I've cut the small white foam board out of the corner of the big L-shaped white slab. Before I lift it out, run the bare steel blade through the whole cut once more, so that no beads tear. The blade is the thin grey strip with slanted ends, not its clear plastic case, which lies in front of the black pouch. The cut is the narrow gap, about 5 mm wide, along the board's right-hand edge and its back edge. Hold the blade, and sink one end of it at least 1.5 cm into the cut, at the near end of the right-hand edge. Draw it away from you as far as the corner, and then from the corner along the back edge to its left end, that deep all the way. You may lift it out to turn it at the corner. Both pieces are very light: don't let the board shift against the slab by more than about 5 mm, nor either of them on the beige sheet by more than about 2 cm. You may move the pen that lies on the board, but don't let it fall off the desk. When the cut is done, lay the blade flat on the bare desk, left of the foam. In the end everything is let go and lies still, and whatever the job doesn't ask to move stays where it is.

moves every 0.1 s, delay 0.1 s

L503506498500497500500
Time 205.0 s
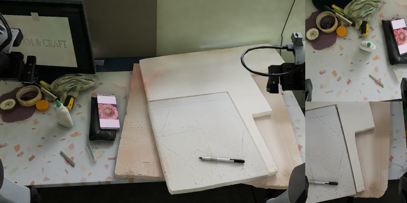C549 R588640384498589546600504498098 L411636392500586552600503495098

L506512495500494500500
L510521490500487499487
L513525486502481499487
L508516488502482499493
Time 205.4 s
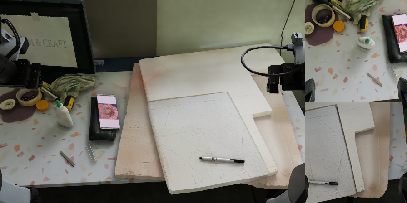C549 R588640384498589546600504498098 L414643390498587549600503499089

L506518488502479499489
L508522489502477500490
L508522488502479500495
L506522489503476500489
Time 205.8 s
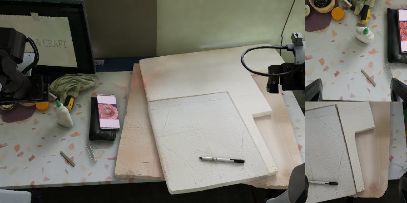C549 R588640384498589546600504498098 L418651386492588547599503511076

L507524489504474500489
L506521490504476499495
L505522490504474499490
L507524490505473499490
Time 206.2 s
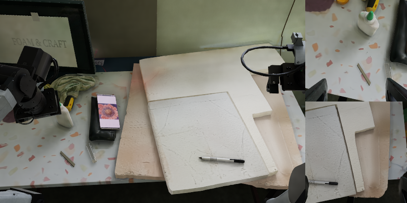C549 R588640384498589546600504498098 L423663380482589542595504531063

L506521491505476499495
L506521492506475499489
L508524492506474500489
L508523493505477500495
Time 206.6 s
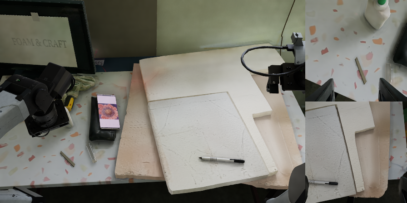C549 R588640384498589546600504498098 L427672375475589537588505548047

L507527494505478499491
L506529496506479499491
L507534494504480500500
L504523496504484500500
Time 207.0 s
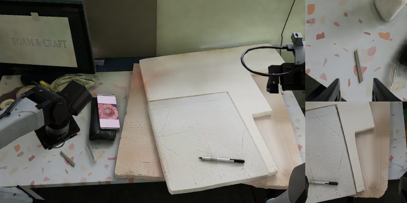C549 R588640384498589546600504498098 L431683371468589532578505563037

L501521499505488500500
L500519502506491500500
L500521500503493501500
L500518500502495501500
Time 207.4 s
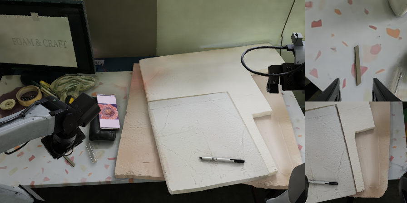C549 R588640384498589546600504498098 L432691370465589530571504571037

L500514501503496501500
L500509501503497501500
L499507501503498501500
L499506502503498501500
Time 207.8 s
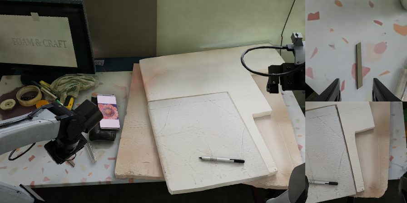C549 R588640384498589546600504498098 L432697369465589529569503573037

L499507502502498502500
L499507502502499502500
L499507502503499502500
L499505502503499501500
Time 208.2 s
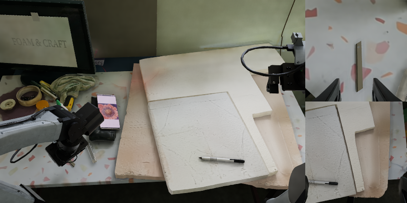C549 R588640384498589546600504498098 L432699369465589529568504573037

L499502502503499501500
L499500503
L499499503
L499499503
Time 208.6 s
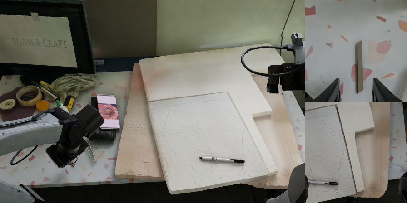C549 R588640384498589546600504498098 L432701369465589529568503573037

L499498503
L499498502
L499498502
L500499502
hold
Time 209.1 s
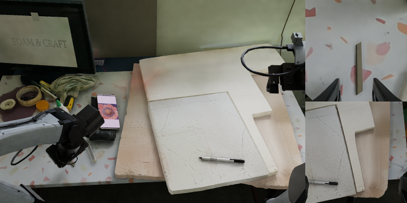C549 R588640384498589546600504498098 L432701370464588530568502574037

hold
hold
hold
L501508499499500501494
L503515499499500501494
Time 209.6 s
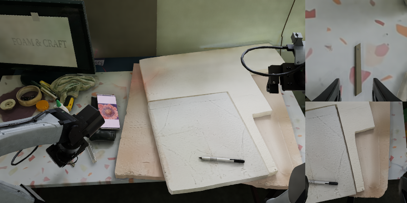C549 R588640384498589546600504498098 L432701370464588531567502574035

L502519498498500501494
L501517498
L501514498
L501512498
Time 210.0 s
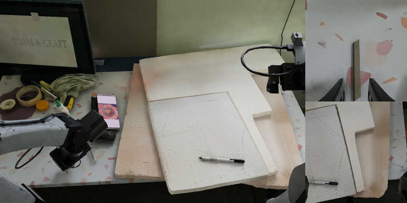C549 R588640384498589546600504498098 L433706370463588531567503574028

L500510498
L500508499
L500508499
L500509499
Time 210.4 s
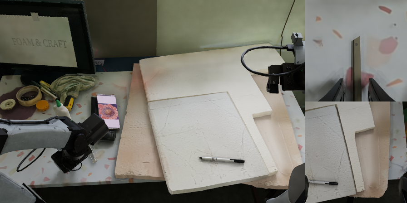C549 R588640384498589546600504498098 L433709370463588531567503574028

L499508499
L499505499
L499504498
L500504497
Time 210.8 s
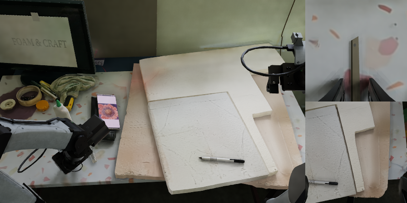C549 R588640384498589546600504498098 L433711370463587532567502574028

L500504497
L500504497
L500504496
L500504496
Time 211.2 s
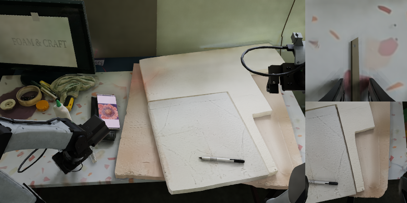C549 R588640384498589546600504498098 L433711370462587532567502574028

L500504496
L500504496498500499472
L500504496498500499472
L502503497498500498492
L503503497498500498493
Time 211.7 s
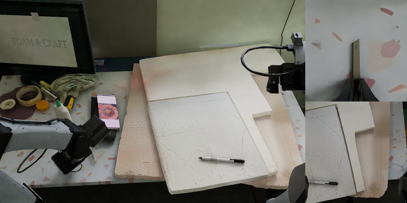C549 R588640384498589546600504498098 L432711370461586532567503574008

L503503497498500498493
L503503497498500498493
L503503497497500498493
L503504497497500498493
L503504497497500498493
L503503497498500498493
L503503497497500498493
L503503497497500498493
L503504497497500498493
L503503497498500498493
L503503497498500498493
L503503497497500498493
L503504497497500498493
L503504497497500498493
L503494497497500498493
L503485497497500498493
L506474499500502498493
L512464506505504496493
L517452513511510498493
L519447513513515500493
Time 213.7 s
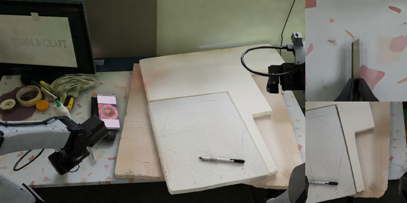C549 R588640384498589546600504498098 L432706367460587529569508572008

L517444513515519503493
L516442514516520505493
L511453513514515504493
L511453513514516505493
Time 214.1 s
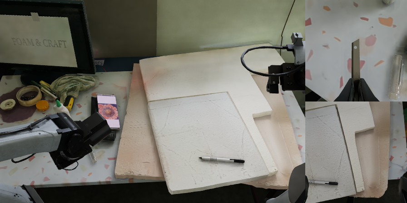C549 R588640384498589546600504498098 L437693368465583544581503559008

L512449511515518506493
L519447513517521506493
L521449515518522507493
L524458516517522508493
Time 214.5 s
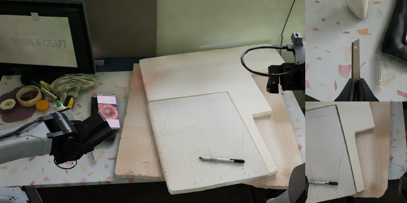C549 R588640384498589546600504498098 L441683370471576559590501543008

L527463517517522508493
L531469519517522508493
L532475519517522510493
R491502501499502502500 L530483517516522512493
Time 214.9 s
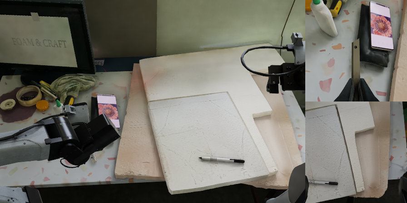C549 R588640384498589546600504498098 L450678374482566573597500524008

R482504502498503504500 L527491515514522516493
R470507503496506506487 L524494512512520517493
R462510504494508508487 L522494511511519518493
R464512504493510509493 L518494509509516516493
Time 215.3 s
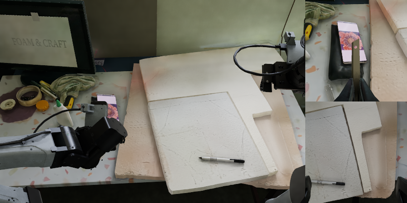C549 R581641385495589545600507497089 L464675380500551586600501500008

R464513503492512509489 L517495508509515515493
R462512503492513509489 L519495508509514513493
R459512504492513510495 L520496508509515513493
R473508503495512507500 L514497504506512511493
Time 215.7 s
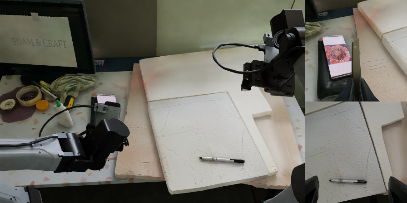C549 R568644387489592538598515490076 L472675384509542590599510486008

R473506503496512507490 L515497504505512511493
R468505504496511507490 L519496506506513509493
R459508506495511509494 L524497508507515509493
R471505508496510507500 L516499505505512509493
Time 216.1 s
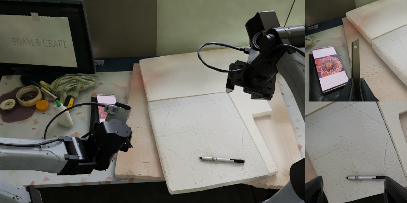C549 R557648387486593533596521481067 L478675386517536592596517476008

R471502507497511508489 L516499505505512510493
R465500507498511509489 L519496507507513508493
R456500508497510510494 L523496510508514508493
R467499507498508508500 L515499507505511508493
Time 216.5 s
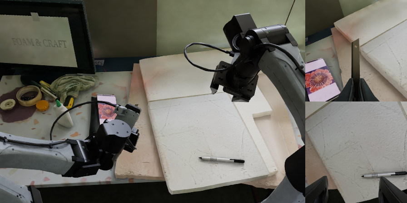C549 R547651389483594529592525471056 L485675388527531591591523466008

R466499507498509509490 L516499506505512509493
R461499507498510510490 L520496508507513507493
R453500507496510512494 L525496510508515507493
R465500506496508510500 L518498506506512507493
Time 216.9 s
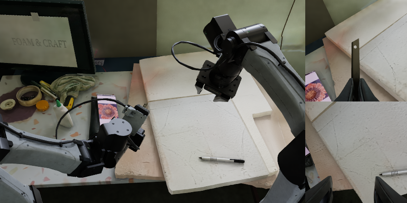C549 R539653391480594527589529464047 L489675390534527590586529459008

R465501506496508510490 L518496506506512507493
R460501506497508511490 L520492507507512505493
R453503506496509512495 L521493509508512506493
R464502504496507510500 L518491507506510504493
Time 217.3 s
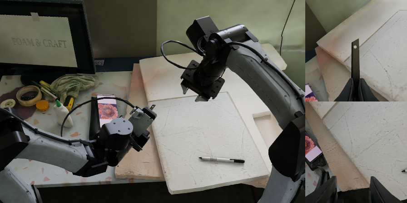C549 R526657393474593525582535455037 L495678392543525587579537451008

R471505505496507509500 L516487506506508503493
R475506506498506508500 L515483507506507500493
R476509504497505508500 L514481508506506499493
R479513501496504506500 L513481508505505499493
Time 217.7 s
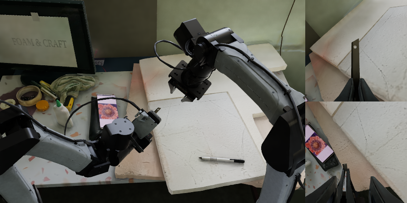C549 R518659396469592525576540449036 L498680392548525584573542446008

R483516499495503504500 L512480508505504498493
R486514497495502503500 L511478508505503497493
R489513497496501502500 L510479508504502497493
R490512498496501502500 L509479507504502497493
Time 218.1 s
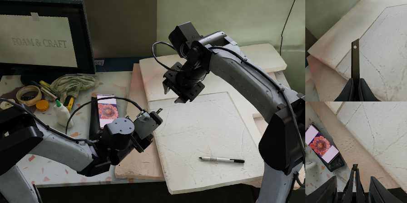C549 R515662397466591525573542446036 L499681392550525583570544444008

R490513498496501502500 L508479507504501496493
R490514498496500502500 L508480507504501497493
R490514498497500502500 L507480507504501497493
R491511497497500502500 L506483506503501497493
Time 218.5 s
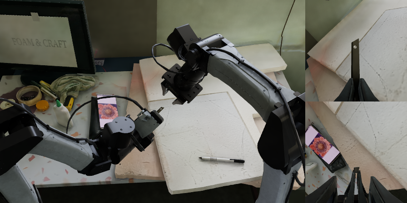C549 R513664398465590524571543443036 L500679393551524583571544444008

R493509496497499501500 L503489503
R493507496 L502493501
R494506497 L501495500
R494506497 L500496500
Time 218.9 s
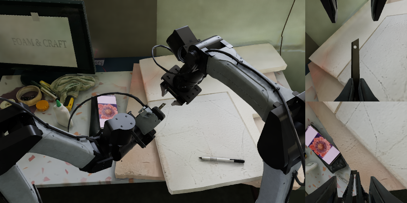C549 R513665398464590524570543443036 L502676394552522583571544444008

R494506497 L500496500
R495505497 L500496500
R497503498 L500496500
L499497500
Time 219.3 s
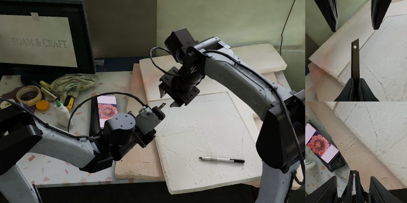C549 R512667397464591522570542443036 L502676394552522583571544444008

L499498500
hold
hold
hold
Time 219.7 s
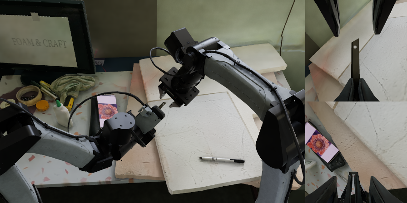C549 R511667397464591522570542443036 L502675394552521583571543445008

hold
R497505501501501501495
R494508501501501501495
R494510499
R495507500500502501500
R497507501500502500494
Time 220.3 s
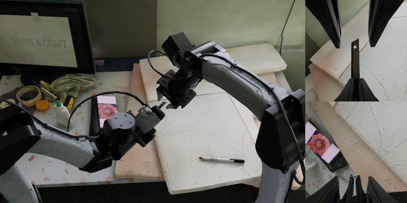C549 R509669397462590523570544443032 L502675394552521583571543445008

R498507501500502500494
R498507502
R497508502
R499506501
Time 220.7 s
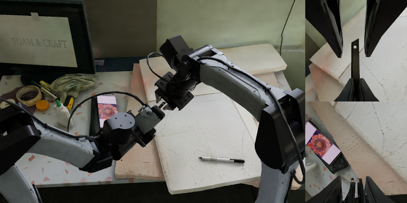C549 R508672398461589523568545442027 L502675394552521583571543445008

R500504500
hold
hold
hold
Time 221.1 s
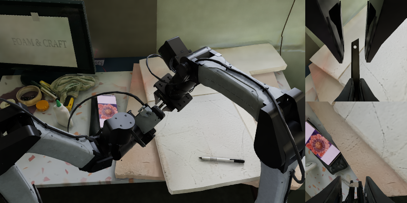C549 R507673398462589523568544442027 L502675394552521583571543445008

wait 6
R501499501500500500473
R501499501500500500473
R500499501500500500492
R500499501500500500493
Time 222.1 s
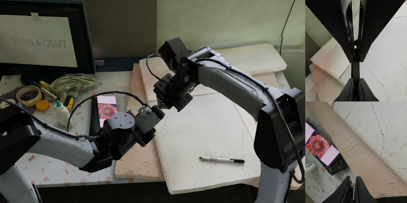C549 R507673398462590523568544442008 L502675394552521583571544445008

R500499501500500500493
R500499501500500500493
L501501500500500500523
L501501499500500500523
L500501500500500500515
R500497501
R500497500
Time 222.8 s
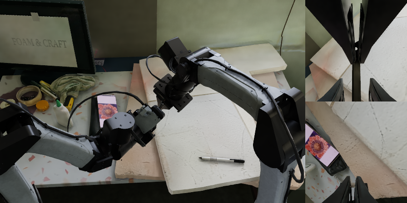C549 R507674398463590523569543442008 L502675394552520583571544445030

R500497501
R500497501
R499497501
R499497501
R499497501 L500502499
L500502499
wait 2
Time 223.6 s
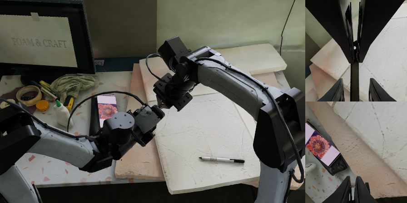C549 R507673398462590523568544442008 L502675394552520583571543445030

L500502500
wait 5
R505502508 L495498493
R511504516 L491494485
R524507515501502498493 L481485479498498500500
R537509513501505495493 L475474477498497498500
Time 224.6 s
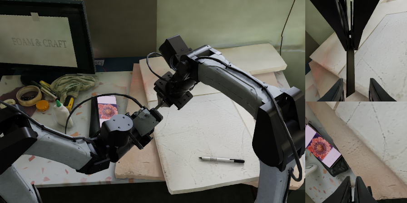C549 R509673400463590524568544441008 L499676391552523582569545444030

R535509506501505495493 L475472482498495495500
R538507491501506493493 L472475491496493494500
R541501480503508491493 L468481497492491495500
R544494475505511491493 L464479500491489495500
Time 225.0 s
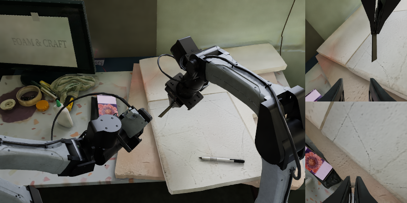C549 R518677401468592524566539436008 L491671385549528582570543443030

R536493482505510493493 L473476503495490493500
R538498481503512492493 L476469507495489491500
R542503478502513490493 L472467508494488491500
R548504473502515489493 L466463509493487490500
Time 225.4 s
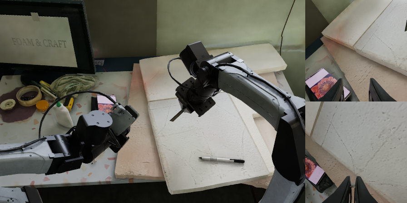C549 R527675394477593529564537433008 L480670385540539583574539445030

R539500481503512491493 L477464507496491489500
R539499481503512491493 L479465506496492489500
R542503479503513490493 L476469505493492491500
R548504474503515489493 L470467505492490491500
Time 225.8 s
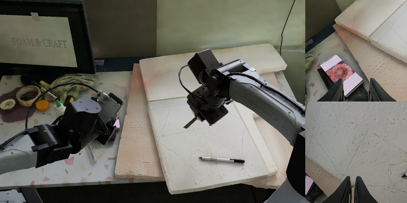C549 R537674387487594532560533427008 L469665386531546583581533452030

R539501481503513491493 L480467505496493491500
R539501481503513491493 L480467504496493491500
R542504478503513490493 L475470503493492492500
R548505473503515489493 L469467503493491492500
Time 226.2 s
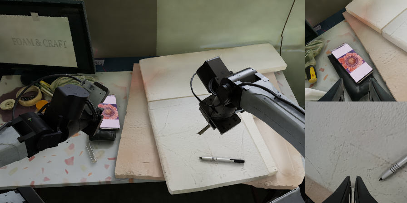C549 R547674381498594534554530421008 L459661388523554581586526457030

R539503480503512491493 L480468503497493491500
R538503481503513491493 L480470502497494492500
R541505478502513489493 L476472502494493493500
R547505473503515488493 L469470503493492493500
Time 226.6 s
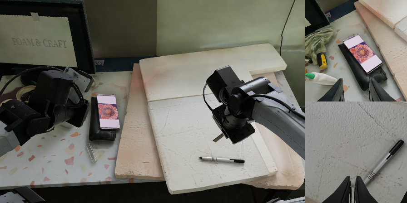C549 R556673375507593535548528417008 L451657388518560578591521463030

R538503480504512491493 L480473503496495494500
R538503480504512490493 L481475502495496494500
R541505477502513489493 L477475502493495495500
R546505473502515488493 L471472504493493496500
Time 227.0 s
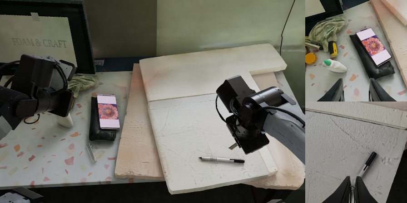C549 R567673366520592535540525412008 L439652389510569572595514473030

R537504480503512490493 L481475503497497497500
R537504480503512490493 L480475502496497497500
R540505477502512489493 L475475501494496497500
R545505472502514488493 L469472504493494497500
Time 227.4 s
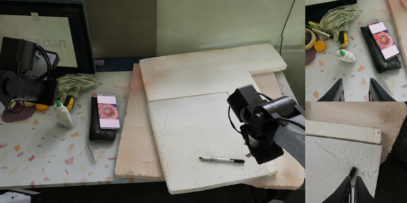C549 R576673360529589534532524408008 L431648390506575566598509480030

R534504480502510490493 L480477504497497498500
R525513487501507491493 L482478504498498498500
R518521491499505492493 L481479501496498498500
R517524491499504493493 L478478502496497498500
